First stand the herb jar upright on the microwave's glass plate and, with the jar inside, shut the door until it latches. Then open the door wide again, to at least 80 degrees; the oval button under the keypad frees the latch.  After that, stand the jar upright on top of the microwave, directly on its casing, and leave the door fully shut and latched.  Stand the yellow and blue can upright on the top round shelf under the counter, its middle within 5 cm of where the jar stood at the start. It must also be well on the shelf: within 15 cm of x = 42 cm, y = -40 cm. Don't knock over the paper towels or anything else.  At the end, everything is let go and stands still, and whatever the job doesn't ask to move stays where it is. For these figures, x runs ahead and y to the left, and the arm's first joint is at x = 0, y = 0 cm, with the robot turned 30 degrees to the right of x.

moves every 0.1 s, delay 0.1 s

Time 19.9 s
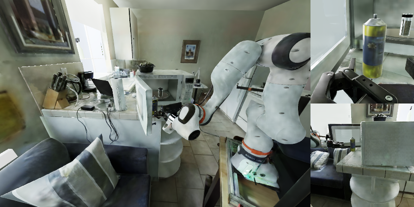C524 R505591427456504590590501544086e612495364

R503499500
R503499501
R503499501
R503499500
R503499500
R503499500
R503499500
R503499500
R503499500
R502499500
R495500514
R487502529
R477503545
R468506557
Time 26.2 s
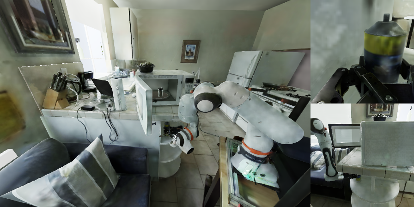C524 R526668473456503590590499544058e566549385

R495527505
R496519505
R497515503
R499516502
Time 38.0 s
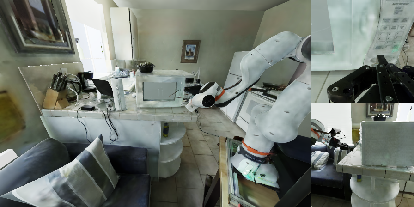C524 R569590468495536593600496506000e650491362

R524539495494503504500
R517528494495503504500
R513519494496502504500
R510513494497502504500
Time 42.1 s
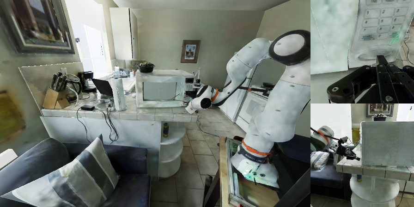C524 R575605483497541591600500503000e636491373

R494501521
R494500520
R494500518
R498496498
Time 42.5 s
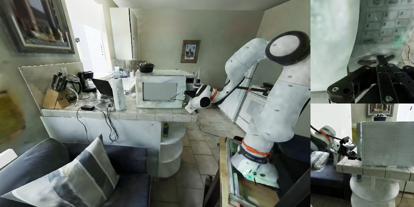C524 R574605485496542591600501504000e635492374

R501491480
R505482455
R508473433
R508449430499502498500
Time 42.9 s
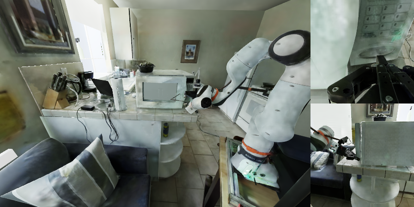C524 R574605480496543590600501504000e638491371

R509431433495502498500
R506413454492501498500
R504404471489500498500
R500403482487499498500
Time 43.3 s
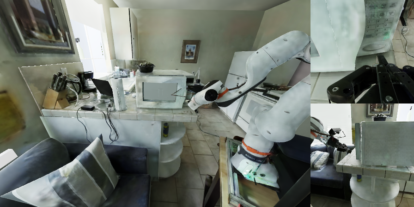C524 R573588464498548587600501501000e657492357

R494407487485499498500
R490410490484499497500
R487414492483499496500
R484416493482499496500
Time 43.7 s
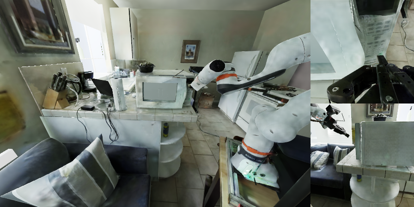C524 R573559462498559581600504500000e674498348

R482418493481499496500
R475424505479499496500
R467431518477499495500
R457456538477498495500
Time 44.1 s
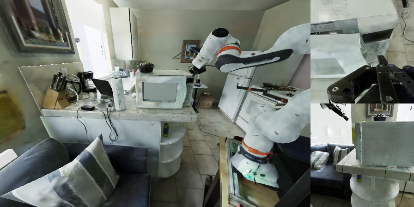C524 R570532462497570572600505499000e673498352

R449478554477498494500
R449500557480498494500
R452511554483499494500
R462517538488498494500
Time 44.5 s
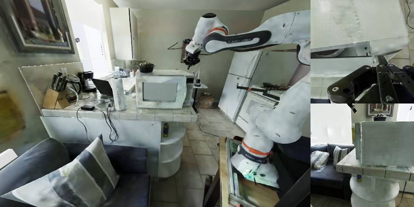C524 R562524477497581558600505498000e657492363

R471518523492498495500
R479513508494497496500
R484507498495496498500
R487502494495495500500
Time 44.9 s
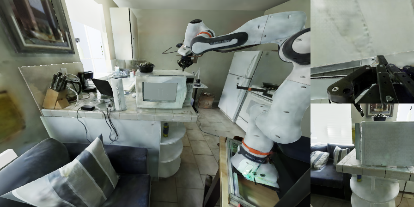C524 R556529487503584555600500496000e643491369

R489500492495495500500
R489501491495495500500
R489502491495495500500
R489503490495496500500
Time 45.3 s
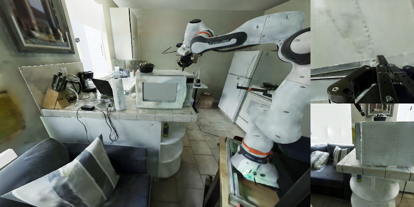C524 R556528487502584555600500496000e642491370

R489503490495496500500
R489503491495496500500
R489504491495496500500
R489504490495496500500
R489504490495496500500
R489504490495496500500
R489504490495496500500
R489504490495496500500
R491503492496496499500
R495502496497497499500
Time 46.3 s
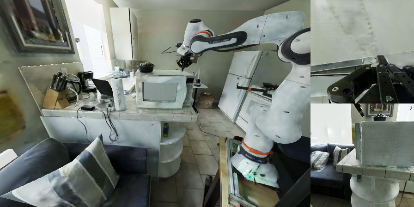C524 R554529485500585553600501498000e642491370

R499501498
hold
hold
hold
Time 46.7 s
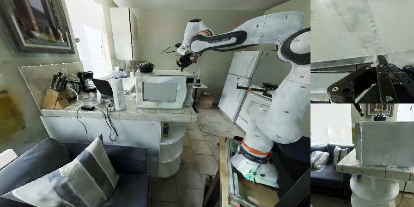C524 R553529485499585552600501500000e642491370

hold
hold
R500510500
R500519501
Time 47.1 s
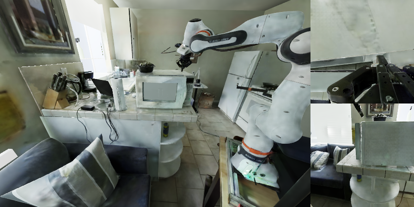C524 R553529485500586551600500500000e641491370

R501527501
R501533500
R500534501
R501534501
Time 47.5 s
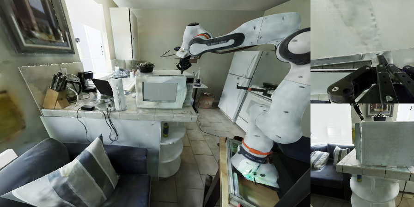C524 R553535485502587550600498501000e641491371

R501525488502501502500
R502516474503502502500
R499507457504502503500
R497502442504501503500
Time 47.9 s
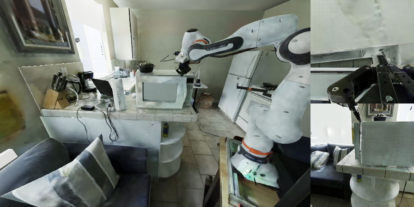C524 R553543482502587548600497501000e642491370

R492501427503501502500
R488501419503501502500
R481501417503501501500
R475501419504501501500
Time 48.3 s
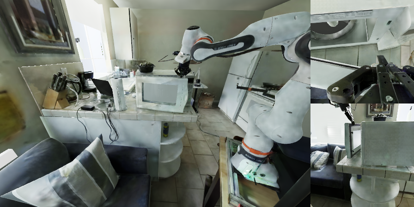C524 R547542463500588548600499501000e648491366

R468502424504502501500
R461502428504503501500
R454503433504503501500
R447503437504503501500
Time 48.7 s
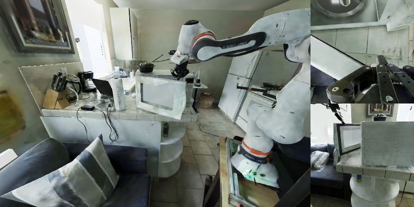C524 R536542440500587549600499503000e648491363

R438502445503503501500
R430502450502504501500
R423501457501504501500
R418501462501504501500
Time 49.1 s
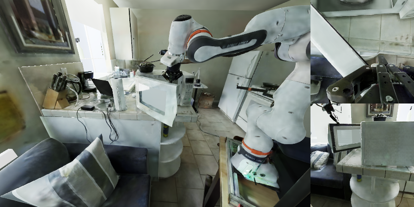C524 R520543421499586551600499504000e638491363

R415501467501504501500
R414501471501504501500
R417500476501505501500
R421499481500505501500
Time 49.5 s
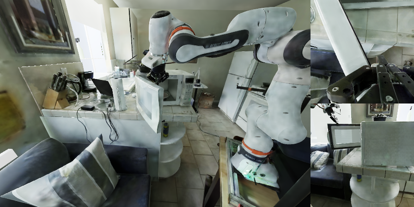C524 R498543410499586551600498504000e618494363

R434498487500505502500
R445497491501504502500
R479496505504504503500
R508494516507503503500
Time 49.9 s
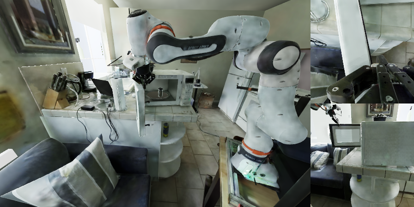C524 R480545405501586551600497503000e601501364

R537496534513501503514
R555500549519500504506
R560512561523497505517
R560524565525495506509
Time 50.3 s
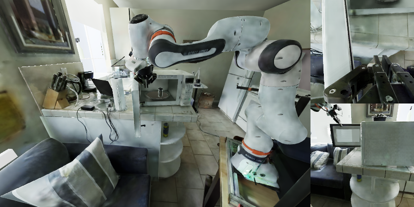C524 R485545414501581559600496503010e604499364

R557534566526493507525
R553541564526492507517
R550543561526491507527
R547543558525490506521
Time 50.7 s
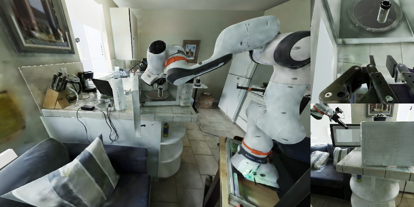C524 R498552437497563578600498506031e618494366

R544542556524489506526
R542541554523489506519
R536540555523489507525
R530540555522488507517
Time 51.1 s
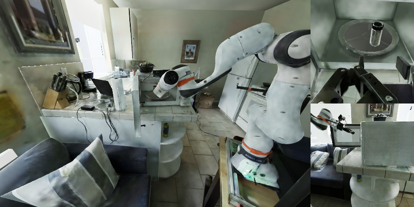C524 R510564459491539591599497511061e623493368

R517539553516489506515
R506540551509490505509
R495535544504491504500
R488530539501492503500
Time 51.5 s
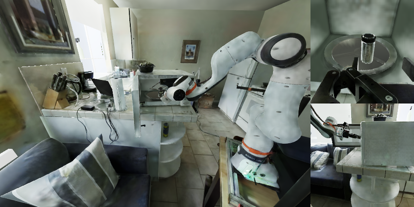C524 R518572478484521597599497517077e619494373

R484524530500492503500
R482520523499493503500
R485517511498493503500
R488514502497494503500
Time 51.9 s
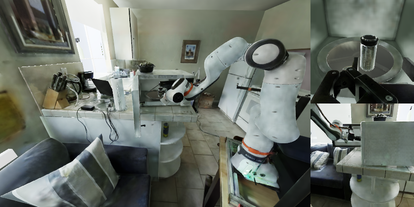C524 R517577490482518597598497519077e613497378

R491512496497494503500
R493510493497494503500
R494510493497494502500
R495510492497494502500
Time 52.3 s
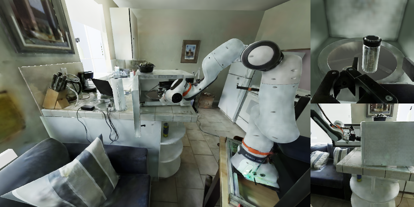C524 R515577491482517597598497519077e611498379

R495511492496495502500
R496511492496495502500
R496511492496495502500
R496511493496495502500
R496511493496495502500
R496511493497495502500
R496511493497495502500
R496511493497495502500
R496511493497495502500
R496511493497495502500
R498510493497496502500
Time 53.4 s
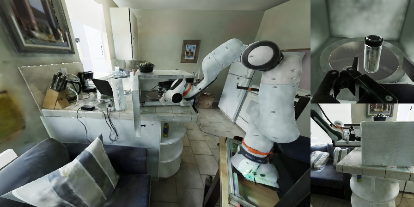C524 R514578491480517596598498521077e611498379

R500507494497497501500
R501504495
R501501495
R501500496
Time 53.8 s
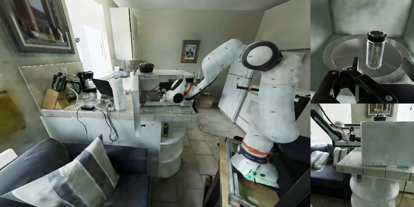C524 R514580491477519595597499523077e610498379

R501500496
R501500496
R501500496
R501500496
R498503510
R496505524
R492509540
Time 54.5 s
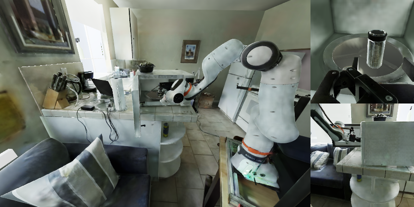C524 R514580491477520595597499524077e610499380

R486512552
R482513555
R480514553
R481512544
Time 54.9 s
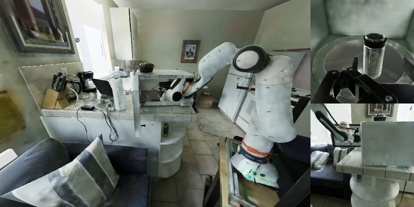C524 R513583503477521595597500524077e606502385

R482509536
R485505523501499501460
R487502514501499501460
R490500508501500501460
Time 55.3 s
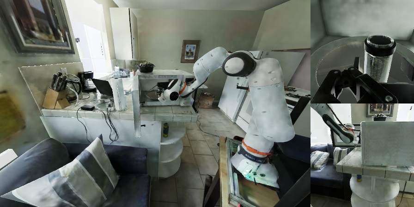C524 R511586512477521595597500524070e601507391

R492499505501500500460
R494498504501500500460
R495499503501500500460
R495499503501500500460
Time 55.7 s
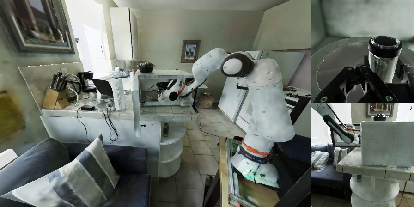C524 R510586513477520595597500524044e600508391

R495499503501500500460
R495499503501500500460
R495499503
R495499503
R495499503
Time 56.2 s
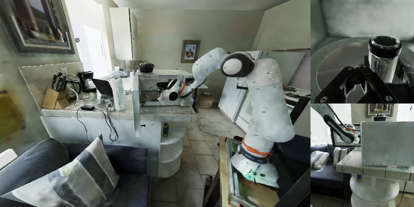C524 R510586513477520595597500524044e600508391

R496499502
R499488494
R502476486
R509474461
